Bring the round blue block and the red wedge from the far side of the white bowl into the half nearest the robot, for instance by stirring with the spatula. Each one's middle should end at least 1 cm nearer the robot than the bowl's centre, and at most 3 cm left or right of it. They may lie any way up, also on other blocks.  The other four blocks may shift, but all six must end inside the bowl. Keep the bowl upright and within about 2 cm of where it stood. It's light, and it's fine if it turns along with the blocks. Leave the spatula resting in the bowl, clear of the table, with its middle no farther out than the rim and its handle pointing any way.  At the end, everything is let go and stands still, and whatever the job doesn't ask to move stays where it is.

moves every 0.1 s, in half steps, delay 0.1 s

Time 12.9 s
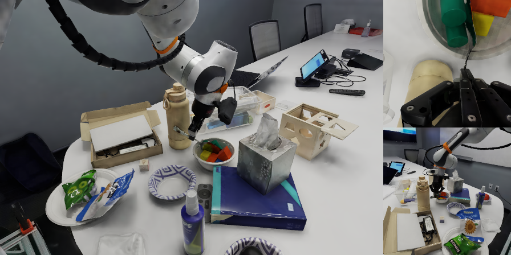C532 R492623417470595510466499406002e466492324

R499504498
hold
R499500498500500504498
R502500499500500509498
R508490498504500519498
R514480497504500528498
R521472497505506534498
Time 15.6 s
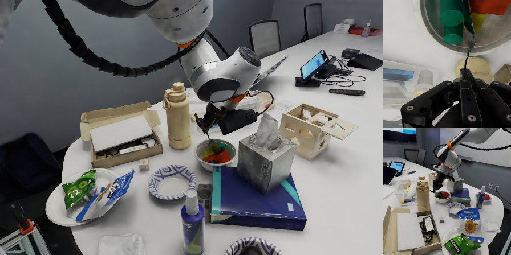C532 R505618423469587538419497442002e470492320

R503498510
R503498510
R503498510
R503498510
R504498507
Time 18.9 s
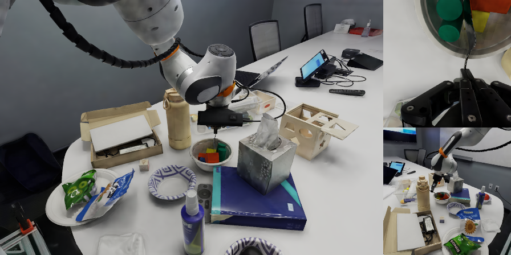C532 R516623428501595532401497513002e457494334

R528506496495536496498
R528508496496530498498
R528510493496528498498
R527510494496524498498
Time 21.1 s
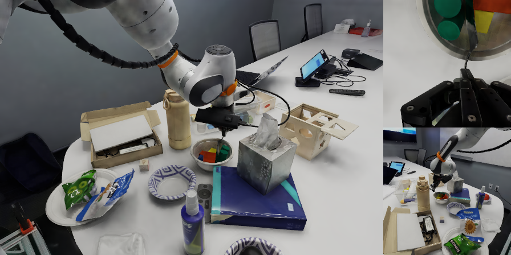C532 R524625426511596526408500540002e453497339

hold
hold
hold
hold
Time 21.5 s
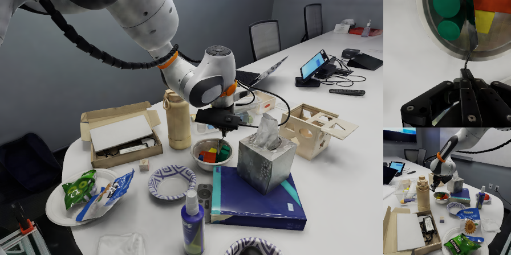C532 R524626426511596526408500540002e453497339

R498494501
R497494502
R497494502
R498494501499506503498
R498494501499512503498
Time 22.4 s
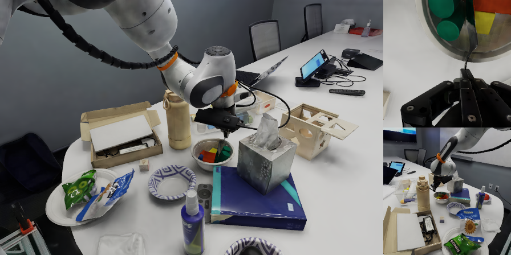C532 R527626424515596524414501551002e452497341

R506496494501524502498
R506496494501520502498
R507496492501518502498
R504496495503514501498
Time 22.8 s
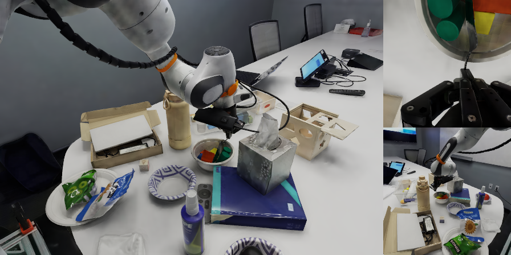C532 R528626423517596522419501559002e450498342

R502496496503510501498
R500496496503506501498
R498496497
R496496498
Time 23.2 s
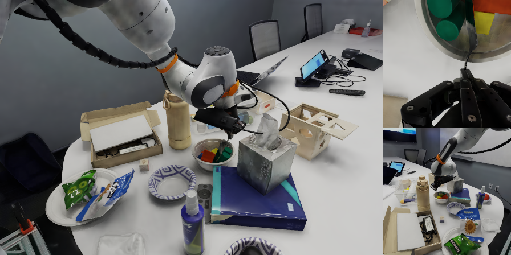C532 R530626422518596521421501562002e450498342

R495498499
R495498499
R495496499
R495496499
R493496499
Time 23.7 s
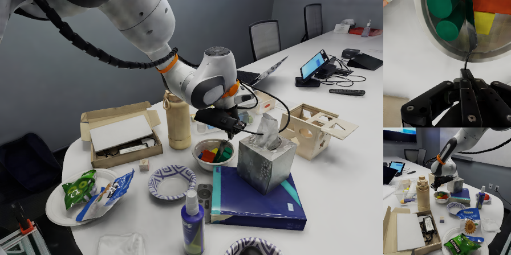C532 R530626422519596522422501562002e450498342

R493496499
R493496499
R494496501
R494496501
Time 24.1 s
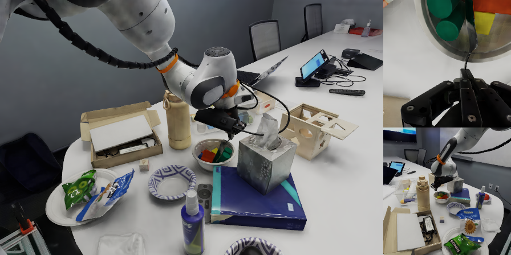C532 R530626421519596522422501563002e450498342

R494496501
R496498500
hold
hold
hold
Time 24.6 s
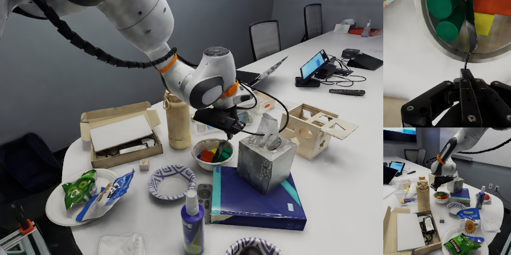C532 R529626421518596522422500563002e450497342

hold
R500498500499498503528
R500498500499498503528
R500488500499498503525
R500480500499498503516
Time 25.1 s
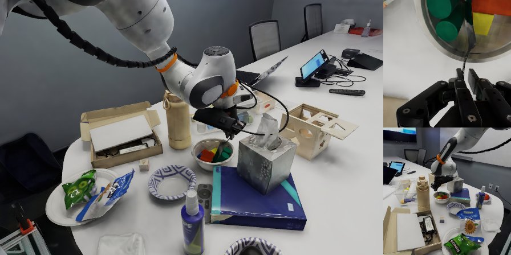C532 R529625422518596522422500563019e449497342

R501454497500500500508
R500432496
R493408488490500506520
R485392481482500513518
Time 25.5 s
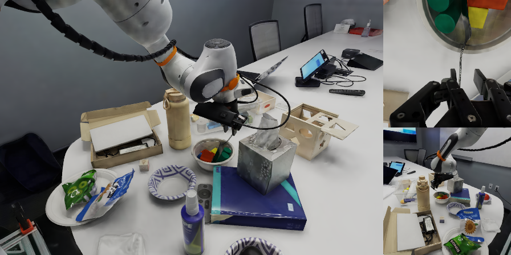C532 R529619422517596523422499562033e448494340

R472380472473500518535
R467374470470502520526
R456380463468504521534
R448388461467506519525
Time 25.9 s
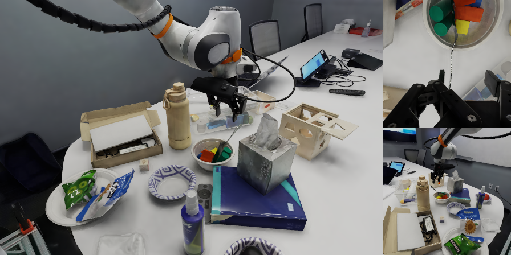C532 R523601419506599512420497560067e444486334

R467428470475506509516
R488464484482506501507
R507494492489506497500
R516510496490506494500
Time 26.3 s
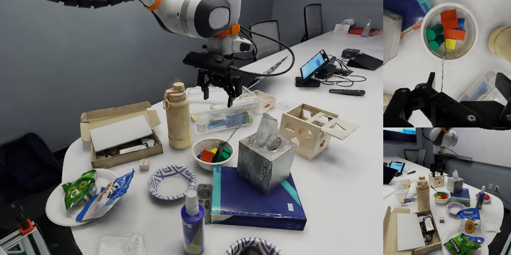C532 R515589415497600504420496560088e441481329

R520510498492506493500
R522510499493506492500
R519508501494504494500
R515506505497502495500
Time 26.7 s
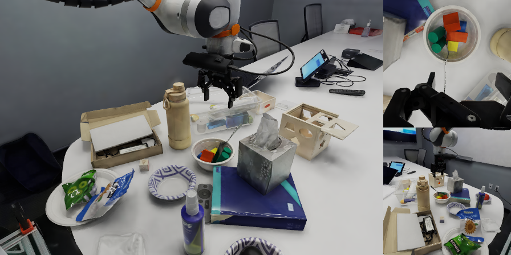C532 R516589414498600501421498562088e441481330

R508504507
R505502504
R502500503
hold
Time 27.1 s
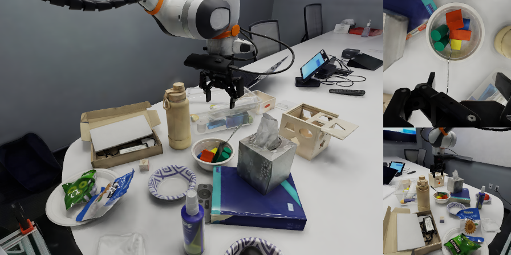C532 R518590414500600500422500562088e442482331

hold
hold
hold
hold
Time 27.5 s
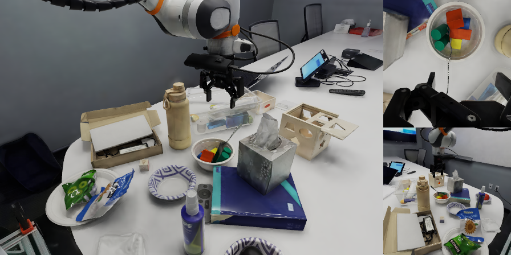C532 R518590415500600500422500562088e442482331

hold
hold
hold
hold
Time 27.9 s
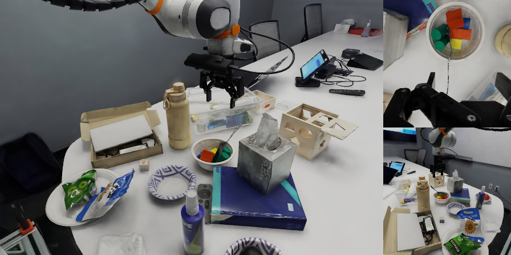C532 R518590415500600500422500562088e442482331

hold
hold
hold
hold
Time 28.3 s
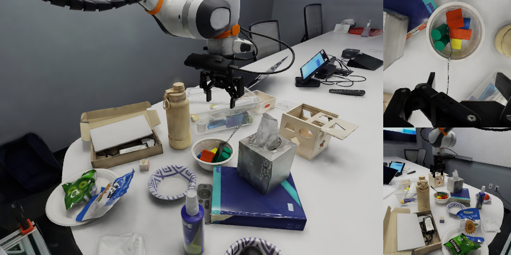C532 R518590415500600500422500562088e442482331

done
